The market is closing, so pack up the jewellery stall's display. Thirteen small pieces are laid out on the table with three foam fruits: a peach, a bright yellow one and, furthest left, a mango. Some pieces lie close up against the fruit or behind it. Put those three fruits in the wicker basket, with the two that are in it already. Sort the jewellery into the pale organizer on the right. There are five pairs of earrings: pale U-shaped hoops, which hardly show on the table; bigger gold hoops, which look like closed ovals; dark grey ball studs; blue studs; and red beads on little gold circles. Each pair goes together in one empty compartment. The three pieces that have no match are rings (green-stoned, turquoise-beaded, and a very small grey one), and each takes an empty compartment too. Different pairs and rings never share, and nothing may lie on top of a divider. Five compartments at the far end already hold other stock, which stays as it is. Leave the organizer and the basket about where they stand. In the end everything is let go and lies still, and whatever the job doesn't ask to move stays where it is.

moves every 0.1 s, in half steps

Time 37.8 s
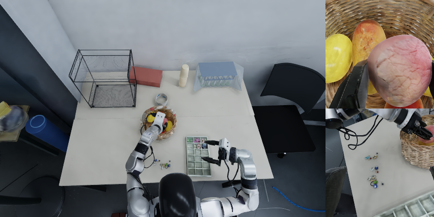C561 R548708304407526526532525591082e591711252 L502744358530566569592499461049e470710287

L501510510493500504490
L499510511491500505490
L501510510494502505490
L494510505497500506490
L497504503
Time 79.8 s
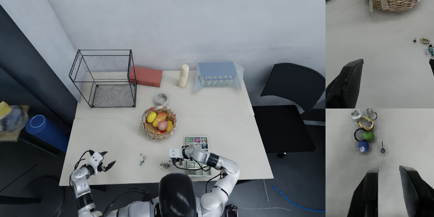C561 R518757305451587498496500600019e575704282 L436733303559550564574499433063e433707233

hold
hold
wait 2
R489514499500500500493
R477524499500500500493
R479526498500500500495
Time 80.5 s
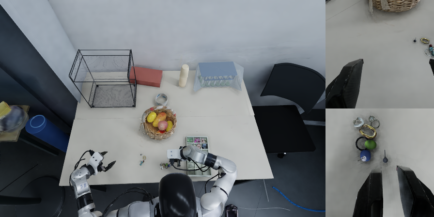C561 R514759304449586496495501600013e573707283 L436733303559550564574499433063e433707233

R489528499
R494526500
R494524500
R497518500
R499516499
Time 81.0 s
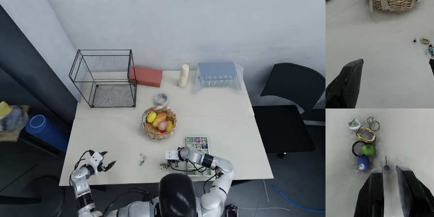C561 R513764304450586497496501600013e571710283 L436733303559550564574499433063e433707233

R500518500
R499518499
R500516500
R501514499
R503510500
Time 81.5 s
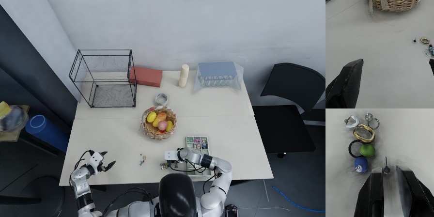C561 R512766304450586497496501600013e570711283 L436733303559550564574499433063e433707233

R501506499
R501504499
R502504496
R502504496
R502504496
R502504496
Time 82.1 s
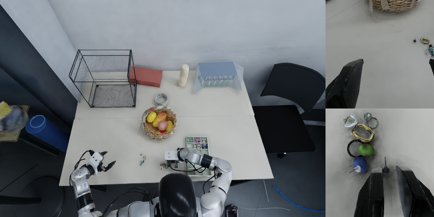C561 R512767304450586497496501600013e570711283 L436733303559550564574499433063e433707233

R503504497
R503502497
R503502497499500499487
R503502497499500499487
R503502497
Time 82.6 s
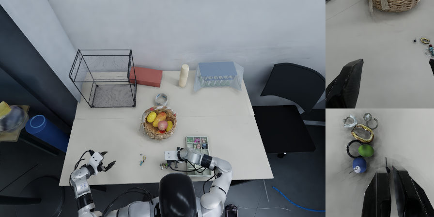C561 R512767304450586498496500600005e571710283 L436733303559550564574499433063e433707233

R503502497
R503502497
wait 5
R506468497
R507436496
R535416482502500496496
R557414470504500496496
R574446459502500493495
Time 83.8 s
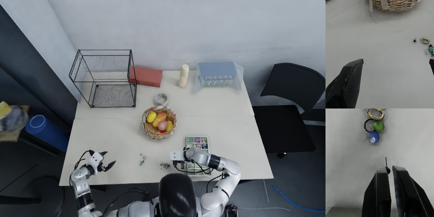C561 R521757301455589498498502600005e577703281 L436733303559550564574499433063e433707233

R563470459502496496495
R560486462503496497495
R539490475
R539492478504494499495
R542496478506496497495
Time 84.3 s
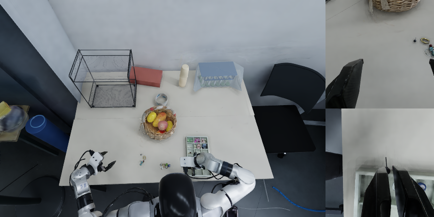C561 R536754292461592496497503600005e587696270 L436733303559550564574499433063e433707233

R555500477506498495495
R536500480
R516512491
R504524496501496501495
R503528500
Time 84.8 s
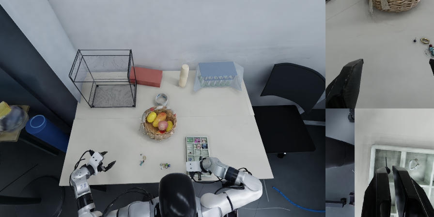C561 R543756288463593496496503600005e590693264 L436733303559550564574499433063e433707233

R504524504
R503514506
R498512507
R498512507
R497516506
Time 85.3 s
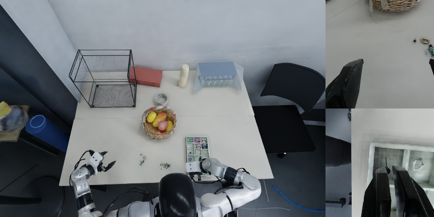C561 R543760288463593496496503600005e590695265 L436733303559550564574499433063e433707233

R498512507
R498512507
R498512507
R497508506
R498502504
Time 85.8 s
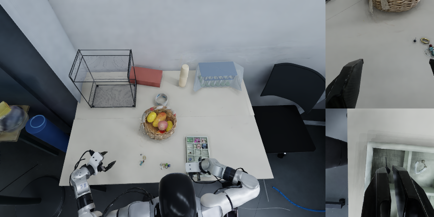C561 R543763288463593496496503600005e589696265 L436733303559550564574499433063e433707233

R498500504
R498500504
R498500504
R498500504
hold
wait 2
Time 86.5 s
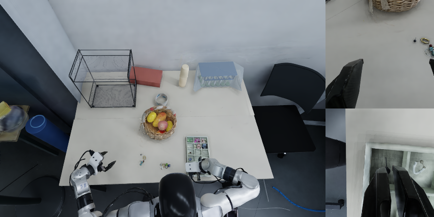C561 R543763288463593497496502600005e589697265 L436733303559550564574499433063e433707233

hold
R500498500501500499514
R500498500501500499506
hold
hold
hold
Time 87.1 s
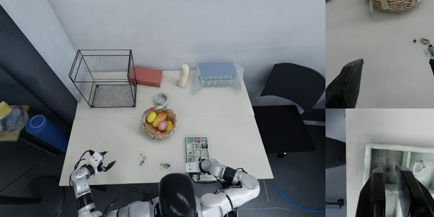C561 R543763288463593497496502600011e589697265 L436733303559550564574499433063e433707233

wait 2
R499480501
R497458503
R469454507500508506519
R441462510497516511519
R447478507495516510511
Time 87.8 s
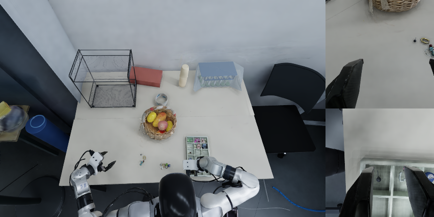C561 R537755291460592500500500600028e588695268 L436733303559550564574499433063e433707233

R448492512497518508500
R444504516500520508500
R435506518498520510500
R464504514498516504500
R471502513500512503500
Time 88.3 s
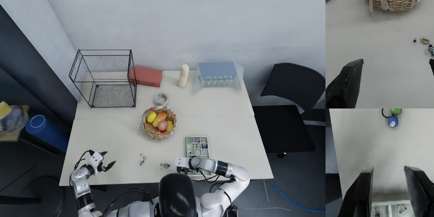C561 R526756293455589504512501599029e583702275 L436733303559550564574499433063e433707233

R471502513501510504500
R465502513503510506500
R473502511501510504500
R478502509500508503500
R481502506500506503500
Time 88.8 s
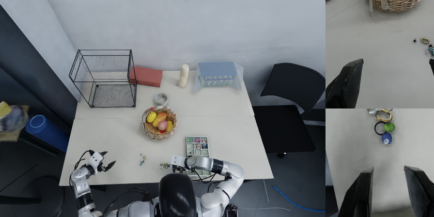C561 R520757295454588508518500598029e579705278 L436733303559550564574499433063e433707233

R481500506500506503500
R480498508501506504500
R481500506500506503500
R486500505e490518504
R491500502e493514501
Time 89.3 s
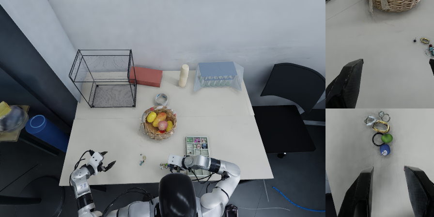C561 R517757296452587510521501598029e577708280 L436733303559550564574499433063e433707233

R496498501
R498498504
hold
hold
hold
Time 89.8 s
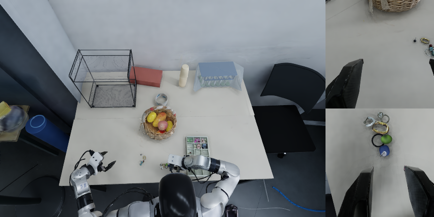C561 R517757296453587510522501598029e577709280 L436733303559550564574499433063e433707233

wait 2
R489514502500500503493
R479524503500500503493
R476530503
R486526502
R491524502
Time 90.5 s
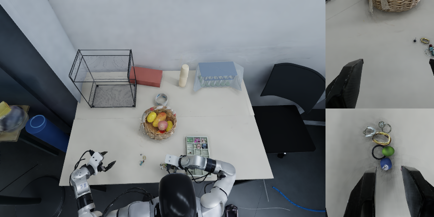C561 R513761297451586510522501598023e574712281 L436733303559550564574499433063e433707233

R496522501
R497522500
R497520500
R497514497
R499514496
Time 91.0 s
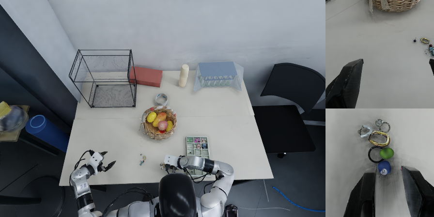C561 R512764298451587511523500597023e573714280 L436733303559550564574499433063e433707233

R500516494
R500514494
R499508496
R499502496
R499502496
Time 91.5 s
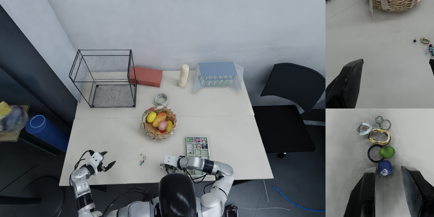C561 R512766298451587511523500597023e573715280 L436733303559550564574499433063e433707233

R499502496
R499502496
R499500496
hold
hold
R499500499500500500477
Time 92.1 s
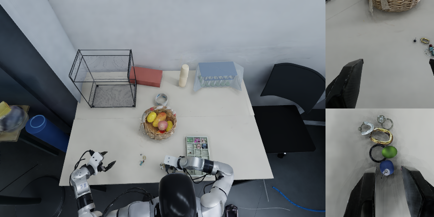C561 R512767297451587510522501597017e572715280 L436733303559550564574499433063e433707233

R500500500500500500477
R500500500500500500490
R500500500500500500490
R500500500501500499490
hold
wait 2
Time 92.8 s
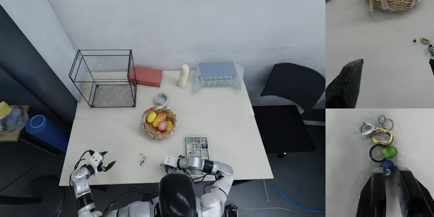C561 R512767297452587511522500598010e573714280 L436733303559550564574499433063e433707233

hold
R504466502
R507434502
R531428510500506500490
R552442515497512500490
R568456522497516500490
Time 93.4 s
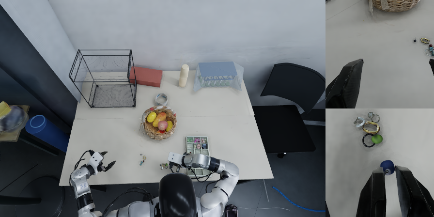C561 R517757299454588512525500597010e576708280 L436733303559550564574499433063e433707233

R567468523499516501490
R571482527501516501490
R570492526501516501490
R551494524501512501490
R551496526501512501490
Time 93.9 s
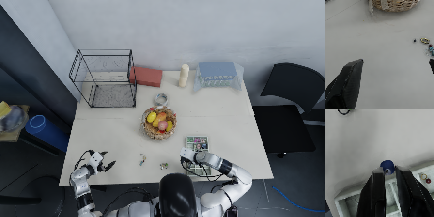C561 R533753303456589516536502593010e585701272 L436733303559550564574499433063e433707233

R560498527501514501490
R568500530503516500490
R553498525503512500490
R536508521504508499490
R526520517503506497490
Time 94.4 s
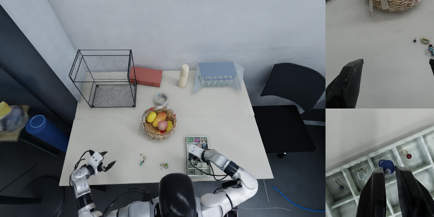C561 R543754307457588519544502590010e589698267 L436733303559550564574499433063e433707233

R522526512501506499490
R518524508
R514520506
R507518505
R506518503
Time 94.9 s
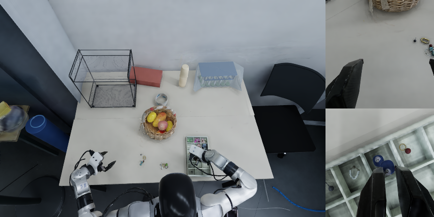C561 R545759307457588519545502589010e589700267 L436733303559550564574499433063e433707233

R507514505
R507514505
R507514505
R508510503
R508506503
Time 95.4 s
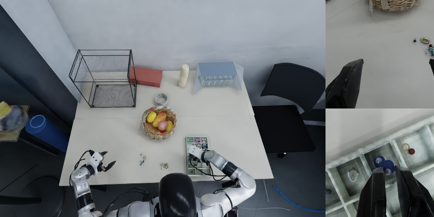C561 R545761307457588519545502589010e588702267 L436733303559550564574499433063e433707233

R508504503
R508502503
R508502503
R508502503
R507502505
R504500504
hold
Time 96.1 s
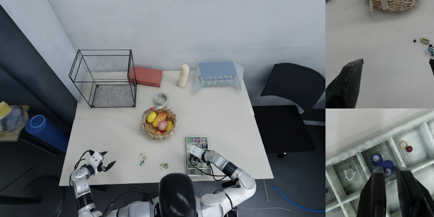C561 R546762308458589520546502589010e588702267 L436733303559550564574499433063e433707233

hold
hold
R500500500500502500514
R500500500500502500506
hold
hold
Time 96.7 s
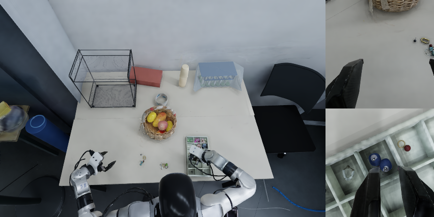C561 R546762308459589521546501589016e588702267 L436733303559550564574499433063e433707233

hold
hold
hold
R493474498500498500500
R489452497500496500500
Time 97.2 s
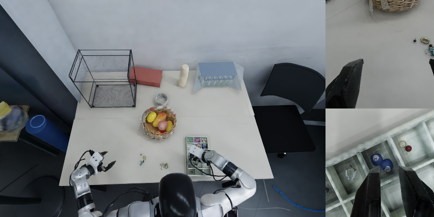C561 R546760308459589521546501589016e588701267 L436733303559550564574499433063e433707233

R462456488501488501526
R436476477500480503526
R423492472500476503515
R423498472501476501500
R425506471500478500500
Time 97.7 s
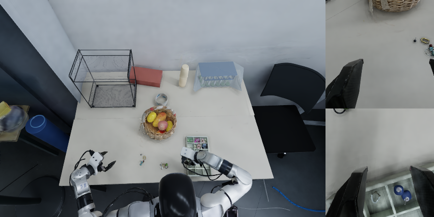C561 R531755304454587515533501595041e585702272 L436733303559550564574499433063e433707233

R429510470500478500500
R451508479499484499500
R463506483500486497500
R465506486501488499500
R464506487500488500500
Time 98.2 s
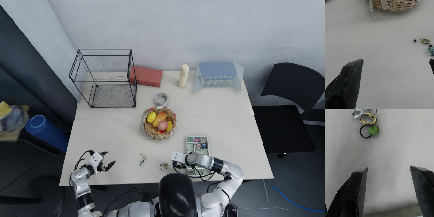C561 R521756300452587510522501597041e579707278 L436733303559550564574499433063e433707233

R468504489500490500500
R473502492500492500500
R480504493500494500500
R483502494500494500500
R483502496501494499500
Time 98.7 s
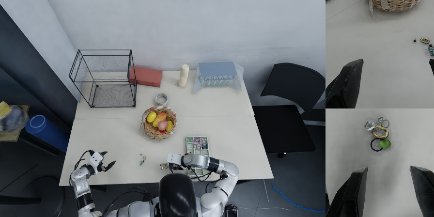C561 R516757297451587507517502599041e576709280 L436733303559550564574499433063e433707233

R483502496501494499500
R482502495501494499500
R489502497
R494500500
hold
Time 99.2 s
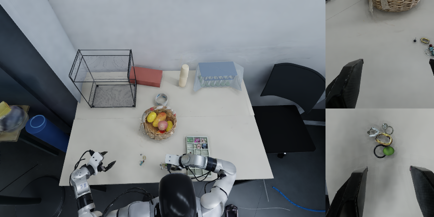C561 R513757297451587506514501599041e574710282 L436733303559550564574499433063e433707233

hold
hold
hold
hold
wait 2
R487514501500500500493
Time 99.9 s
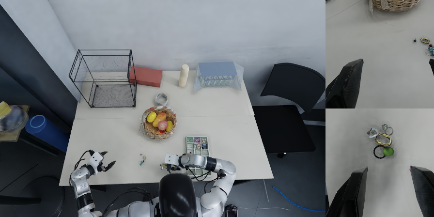C561 R513757297451587506514501599040e573710282 L436733303559550564574499433063e433707233

R479524500499500501493
R477526502
R488528505
R490526501
R491524502
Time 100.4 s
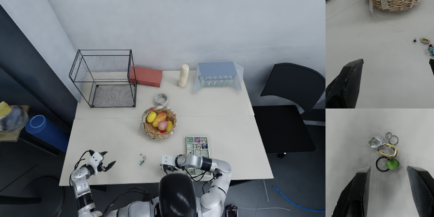C561 R508762296451587505513502599035e570713283 L436733303559550564574499433063e433707233

R494516503
R496516501
R499516499
R499516499
R500514500
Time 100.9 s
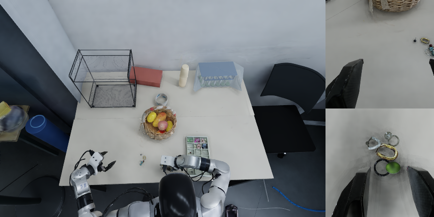C561 R508765297451587506514501599035e569714283 L436733303559550564574499433063e433707233

R499514499
R500510497
R499506496
R500502497
hold
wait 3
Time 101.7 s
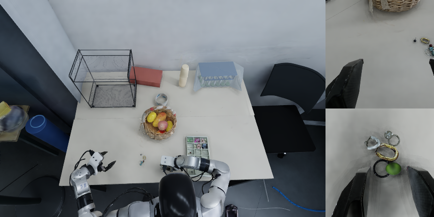C561 R508767297451587506514501599035e569715282 L436733303559550564574499433063e433707233

hold
hold
R500502497500498500465
R501502499500500500465
R501502499500500500476
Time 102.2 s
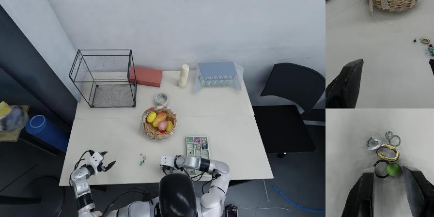C561 R507767297451587506513501599025e569715282 L436733303559550564574499433063e433707233

R500502500500500500476
R500502500499500499476
hold
hold
hold
hold
